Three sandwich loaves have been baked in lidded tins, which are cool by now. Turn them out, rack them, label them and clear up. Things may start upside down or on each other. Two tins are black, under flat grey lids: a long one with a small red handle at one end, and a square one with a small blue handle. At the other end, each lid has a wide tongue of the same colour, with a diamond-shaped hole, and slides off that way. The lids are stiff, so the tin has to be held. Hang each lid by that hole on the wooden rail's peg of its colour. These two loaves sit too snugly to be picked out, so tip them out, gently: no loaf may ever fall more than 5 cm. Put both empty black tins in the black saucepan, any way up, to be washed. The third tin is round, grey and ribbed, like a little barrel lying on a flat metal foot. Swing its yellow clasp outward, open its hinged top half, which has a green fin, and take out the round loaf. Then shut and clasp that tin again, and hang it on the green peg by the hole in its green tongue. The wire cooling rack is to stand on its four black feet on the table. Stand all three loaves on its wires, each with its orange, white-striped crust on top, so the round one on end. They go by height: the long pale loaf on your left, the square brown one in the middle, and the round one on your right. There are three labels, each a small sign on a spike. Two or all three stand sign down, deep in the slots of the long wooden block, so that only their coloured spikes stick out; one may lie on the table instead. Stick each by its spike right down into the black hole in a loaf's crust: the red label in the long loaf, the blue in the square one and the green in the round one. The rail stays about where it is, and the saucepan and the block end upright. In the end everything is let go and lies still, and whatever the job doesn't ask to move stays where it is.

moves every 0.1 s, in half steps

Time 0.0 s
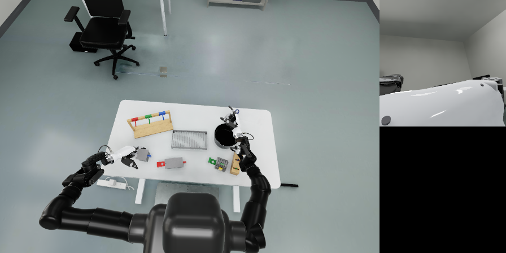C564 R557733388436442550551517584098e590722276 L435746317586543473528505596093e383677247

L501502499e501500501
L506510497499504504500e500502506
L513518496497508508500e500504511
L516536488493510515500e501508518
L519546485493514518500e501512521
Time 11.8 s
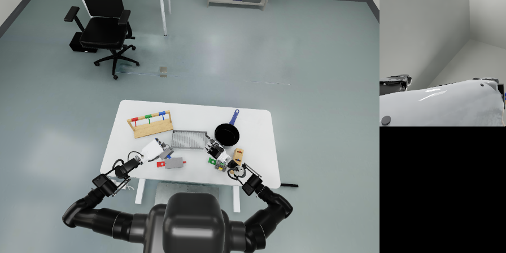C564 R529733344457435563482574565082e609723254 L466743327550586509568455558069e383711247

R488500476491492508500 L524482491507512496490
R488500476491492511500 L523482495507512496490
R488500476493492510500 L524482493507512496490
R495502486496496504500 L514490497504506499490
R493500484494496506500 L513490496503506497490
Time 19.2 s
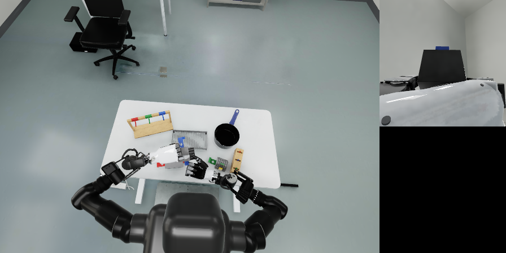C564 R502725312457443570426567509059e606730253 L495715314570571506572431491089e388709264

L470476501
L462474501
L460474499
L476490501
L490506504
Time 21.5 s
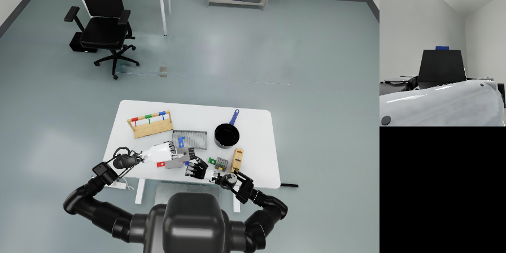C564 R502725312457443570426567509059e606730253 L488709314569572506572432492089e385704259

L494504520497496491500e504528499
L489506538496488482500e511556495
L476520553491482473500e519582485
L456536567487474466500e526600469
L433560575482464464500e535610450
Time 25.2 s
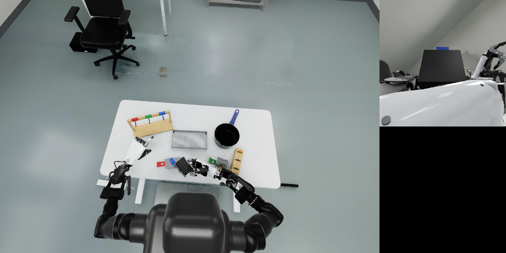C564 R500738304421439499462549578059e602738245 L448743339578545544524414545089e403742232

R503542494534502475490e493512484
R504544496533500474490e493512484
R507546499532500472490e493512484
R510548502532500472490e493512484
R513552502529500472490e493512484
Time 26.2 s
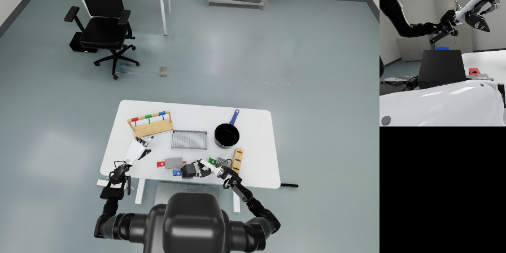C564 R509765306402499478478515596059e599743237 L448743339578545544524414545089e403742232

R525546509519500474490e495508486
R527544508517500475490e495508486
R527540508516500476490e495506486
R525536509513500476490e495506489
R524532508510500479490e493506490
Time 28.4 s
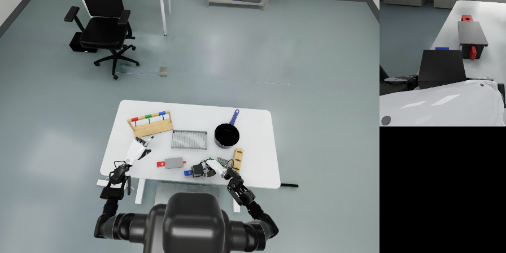C564 R522783311410541483482500598059e597745233 L448743339578545544524414545089e403742232

hold
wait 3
R500504500 L500500500500500500460
R500508500 L500500500500500500460
R500512500 L500500500500500500466
R499510499 L500500500500500500484e479482504
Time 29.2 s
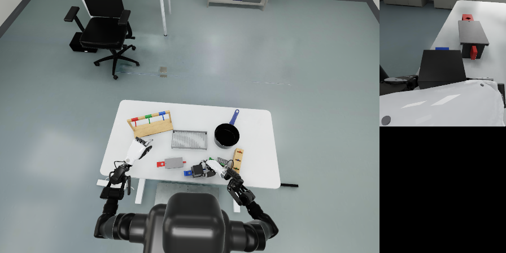C564 R522784310410541483481500598059e597745232 L448743339578545544524414545042e403742232

R500510500 L500500500500500500494e476480507
R500510500 L496498501
R500510500
R499510501
R500510500
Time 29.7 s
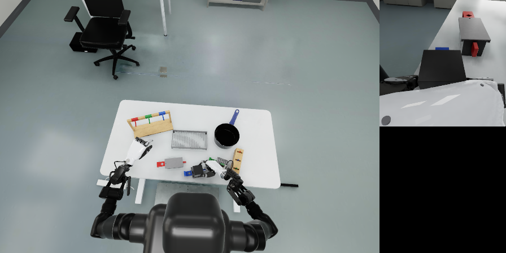C564 R522786310410541483481500598059e597746232 L448743339578545544524414545034e400740233

R500508500
R500510500 Le490490504
R499510499 Le489490503
R499506499 L496498501
R500506500
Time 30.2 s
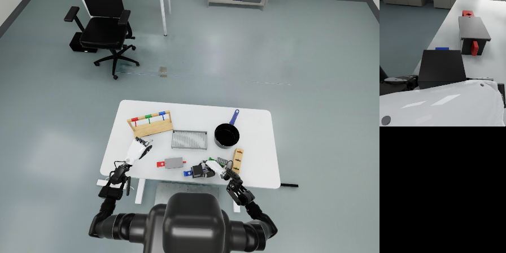C564 R522787311410540483481500598059e596746232 L448743340578545544524414545034e399739233

R500506500
R501506499
R501506499
R501506499
R501506499
R501506499
R501506499
R501504499
R501504499 L508498500500502500500e500500503
R501504499 L528490501500508497500e497498514
R501504499 L555478503500514497500e495496530
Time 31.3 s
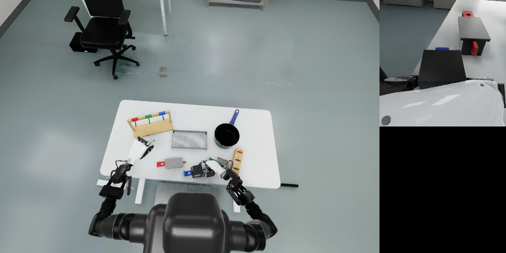C564 R522787311410540483481500598059e596746232 L452742339580544541525414544034e398738236

R501504499 L581464503501520499500e493492542
R501504499 L603456495501526499500e492488555
R501504499 L615452487500530500500e490482565
R501504499 L622452474499534504500e490474571
R501504499 L622456463498536507500e490466576
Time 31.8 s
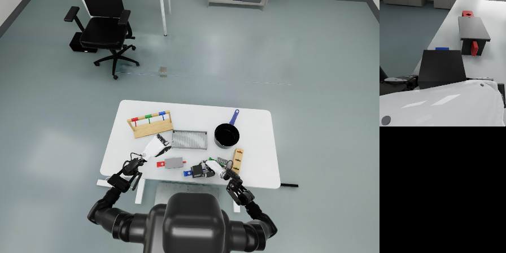C564 R522787311410540483481500598059e596746232 L481735334587546516537416540034e396734250

R501504499 L616466450498536513500e491458578
R501504499 L604478441498534518500e493450576
R501504499 L590490435497532523500e494442572
R501504499 L572502434497528525500e497438566
R501504499 L552514436498524530500e497434558
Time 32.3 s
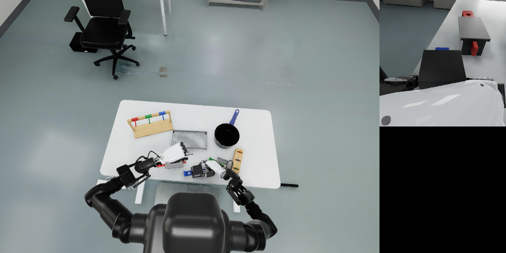C564 R522787311410540483481500598059e596746232 L505737317577562487563429532034e395721267

R501504499 L531522443498520532500e498432549
R501504499 L514528451498516532500e499432540
R501504499 L499532459499512531500e501436533
R501504499 L491528467502508528500e501442524
R501504499 L485524476502504526500e500448517
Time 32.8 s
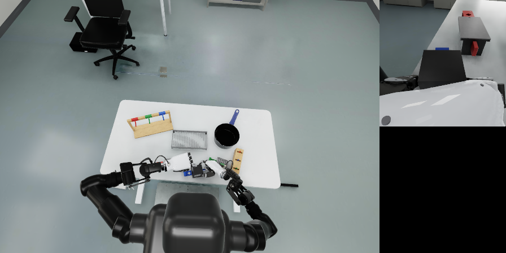C564 R522787311410540483481500598059e596746232 L506748304554580476583452527034e395706276

R501504499 L482520484501502521500e500458511
R501504499 L485514490504502516500e500470506
R501504499 L490506496503500509500e500482503
R501504499 Le499492501
R501504499
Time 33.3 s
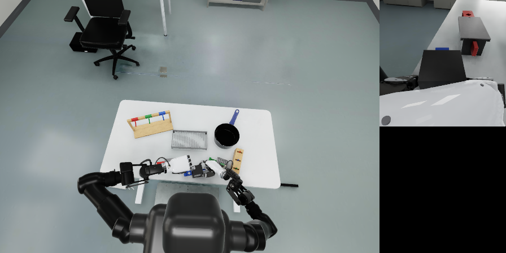C564 R522787311410540483481500598059e596746232 L503751302546585477588460526034e395700277

R501504499
R501504499
R501504499
R501504499
R501504499
R501504499
R501504499
R501504499 L501510499500500503500e506500506
R501504499 L504540499500500511500e519502520
R501504499 L509572497501502521500e537502539
R501504499 L506594500505504531500e553500552
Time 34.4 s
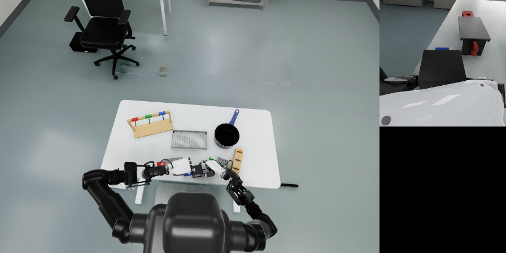C564 R522787311410540483481500598059e596746232 L502763301535591476592472527034e399700282

R501504499 L497602503511506537500e565494556
R501504499 L489600508516508540500e572490555
R501504499 L483584517522510537500e571486548
R501504499 L483560519521510530500e560486537
R501504499 L491530517515508519500e539490521
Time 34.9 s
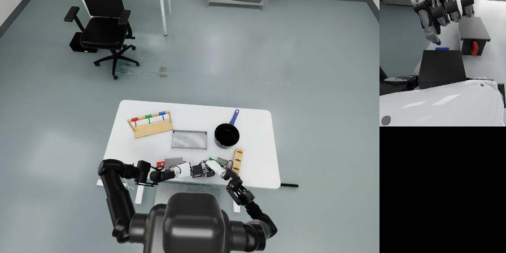C564 R522787311410540483481500598059e596746232 L495786304502599488598500520034e414698293

R501504499 L503508509508506506500e518496510
R501504499 L506500503
R501504499
R501504499
R501504499
R501504499
R501504499
R501504499
R501504499
R501504499 L500508500
R501504499 L500514500
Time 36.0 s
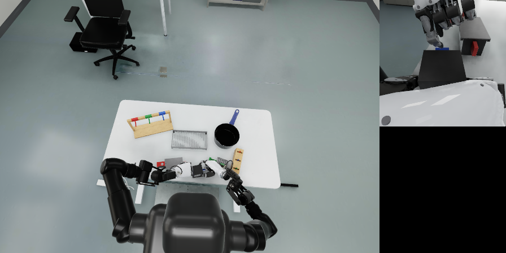C564 R522787311410540483481500598059e596746232 L496787305501600491598501518034e416698294

R501504499 L499518496
R501504499 L500516497497500500500
R501504499 L500514497
R501504499 L499512496
R501504499 L499512496
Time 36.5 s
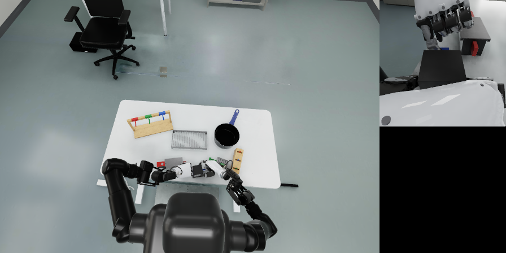C564 R522787311410540483481500598059e596746232 L496790305501599490598501518034e417700294

R501504499 L499512499
R501504499 L499512499497500500500
R501504499 L500510497
R501504499 L500510497
R501504499 L499512496
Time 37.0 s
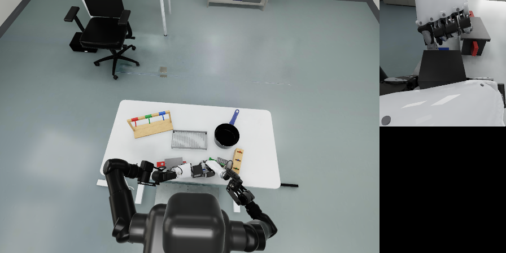C564 R522787311410540483481500598059e596746232 L496793305501599489598501518034e418701294

R501504499 L497508497
R501504499 L499508499
R501504499 L499510499
R501504499 L500512497
R501504499 L500510497
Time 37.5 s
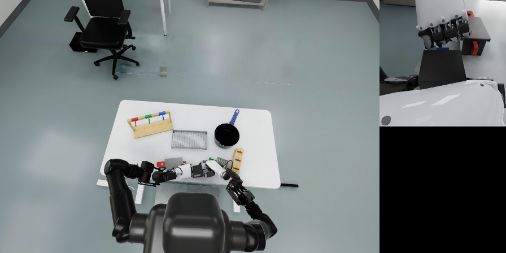C564 R522787311410540483481500598059e596746232 L496795304501599489598501518034e418702294

R501504499 L500508497
R501504499 L497506497500500500468
R501504499 L499504499500500500468
R500504497 L499502499499500499495
R500504497 L499502499499500499495
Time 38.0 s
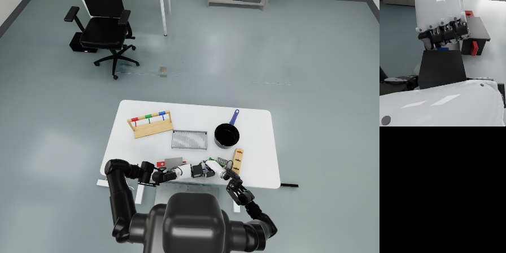C564 R522787311410540483481500598059e596746232 L496795304502599488598500518011e418703294

R500504497 L499500499500500500495
R500504497
R500504497
R500504497
R500504497
R501504496
R503504497
R501504499
R501504499
R503504497 L500498500
R503504497 L497494500
R501504499 L493494498
R501504499 L492494500
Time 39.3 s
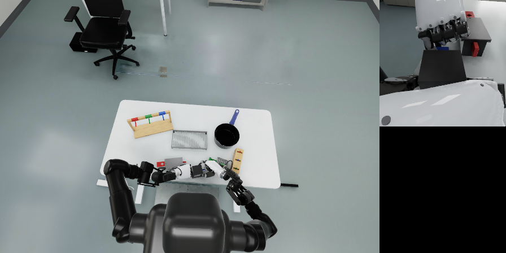C564 R521787310410540483481500598059e596746232 L495795303501599488598501517010e417702294

R504504499 L487496501
R507504502 L483498500
R508506503 L475500499
R508504503 L469500499
R508504503 L473500501
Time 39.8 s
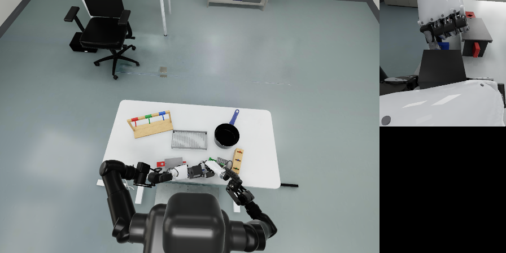C564 R521787310410540482481500598059e596746232 L491794303502599489599500517010e414701292

R507504502 L473502498
R507504502 L470502498
R507504502 L468500498
R506502503 L470500498e490482496
R506502503 L480502500e499484501
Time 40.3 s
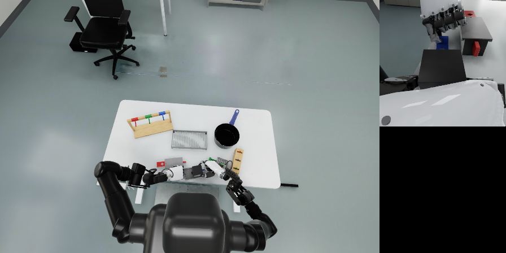C564 R521787310410540482481500598059e596746232 L484795301502599488599500517010e410698290

R506502503 L483496502
R506502503 L480494502
R506502503 L480494502
R506502503 L483494500
R506502503 L484494501
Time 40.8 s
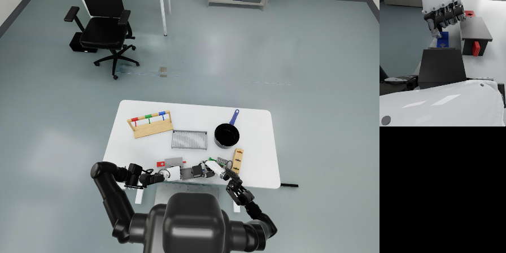C564 R521787310410540482481500598059e596746232 L479794301501599488598501517010e407695289

R504502501 L490494501e501484501
R504502501 L497470503e500466500
R504502501 L506442506
R504502501 L501458507
R504502501 L500484508
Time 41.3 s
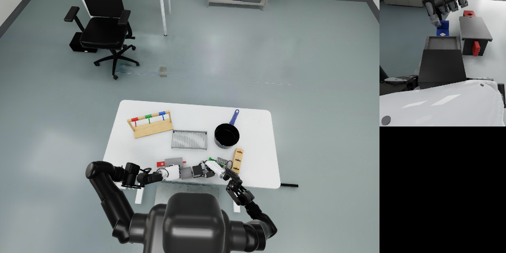C564 R521787310410540482481500598059e596746232 L479787301502599489598500517010e406689288

R504502501
R504502501
R504502501
R504502501
R504502501
R504502501
R504480501
R504458501
R500440503
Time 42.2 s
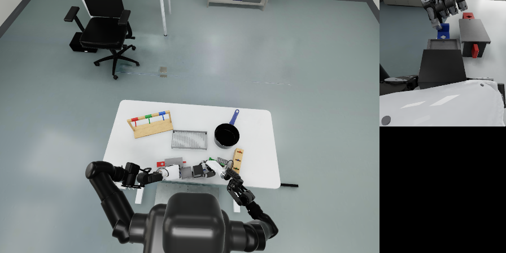C564 R522783310410541483482502598059e597745232 L479787301502599488598500518010e406689288

R499438504
R499440504
R499440504
R497460503
R497482503
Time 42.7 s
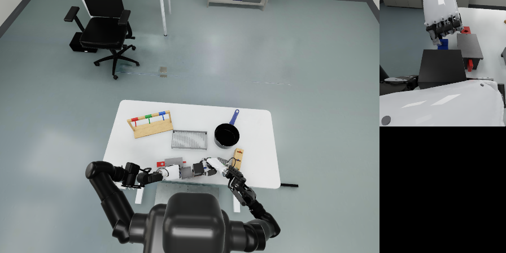C564 R522772310410541483482501598059e599744234 L479787301502599488598500518010e406689288

R499492501
R499494501
R499494501
R499492501
R499492501
R499494501
R499492501
R499492501
R499492501
R497494500
R497494500
R499494501
R499494501
R499494501
R499496501
R499496501
R499496501
R499496501
R499496501
R499496501
R499496501
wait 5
R521486519507512499490e497502489
R575454555520538498490e495506463
R624432572527558496490e493508443
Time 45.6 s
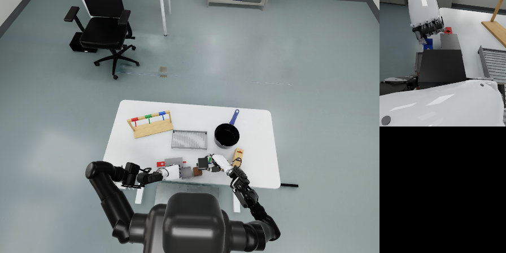C564 R533764319410543504500490600059e599744230 L479787301502599489598500518010e406689288

R612444548521548496490e493506449
R551480512509522497490e498502474
R510500499
R500504497
R500504497
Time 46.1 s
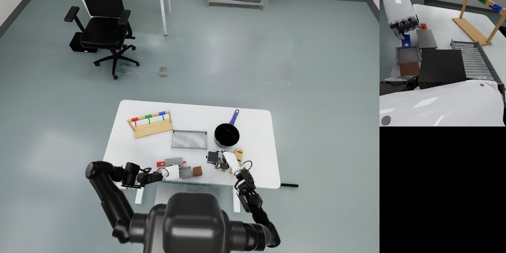C564 R543759323412543522516483597059e598745224 L479787301502599489598500518010e406689288

R500504497
R500504497
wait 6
L500476500
L500450500
L501436501
L500436503
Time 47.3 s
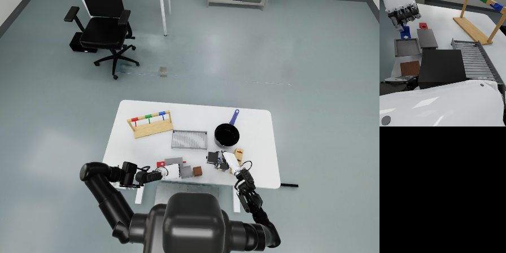C564 R543760322412543521515483597059e598745224 L478778301501599488598501518010e404683285

L500462503
L500486503
hold
hold
hold
hold
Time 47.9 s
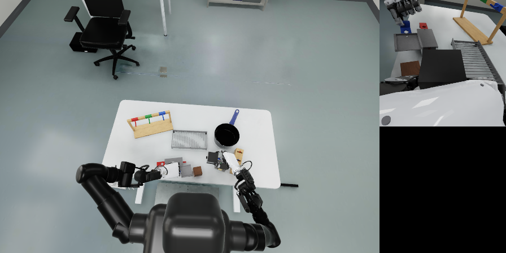C564 R543760322412543521515483597059e598745224 L478774301502599489598500518010e402680284

hold
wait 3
Le501500501
L501498499497498500495e501498501
L504496499494496497495e500498500
L507494499494494497495e500498500
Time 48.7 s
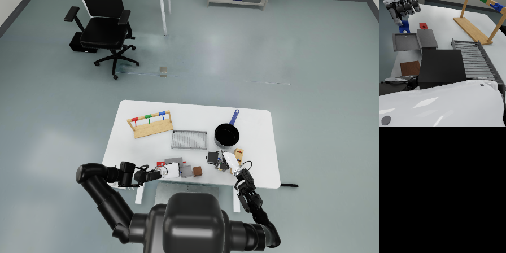C564 R543760322412543521515483597059e598745224 L479774300503599486598500520010e402680283

L507494499493492496495e500498500
L509492497490490496495e499496499
L509488495487490493495e499496499
L510486496487488493495e499494496
L511484497485486493495e500494497
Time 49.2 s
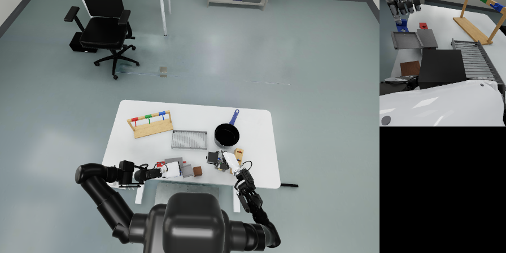C564 R543760322412543521515483597059e598745224 L481772299510596475595498530010e402679283

L516482496483486491495e500494497
L517478498483484488495e500494497
L518476499482480487495e499494496
L521474499480480485495e499494496
L526468498480480485495e499492496
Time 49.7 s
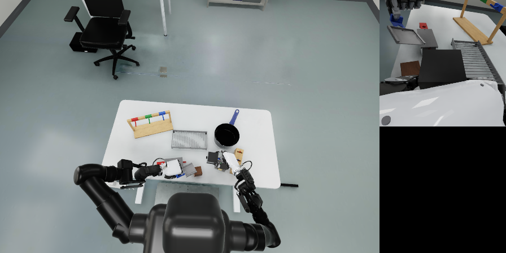C564 R543760322412543521515483597059e598745224 L485767297524589462590495544010e402677282

L527464499479480484495e499492496
L528462501478480483495e499492496
L530460505478478483495e499492496
L529454510478476480495e499492496
L531450512476476478495e497490494
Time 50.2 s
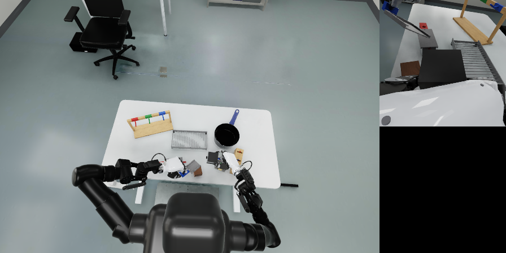C564 R543760322412543521515483597059e598745224 L493755297549571449576494565010e402675281

L531448515476474478495e499490496
L531446520478474477495e499490496
L531442520476474475495e497492494
L528440523476474475495e497492494
L526438527476474475495e499490493
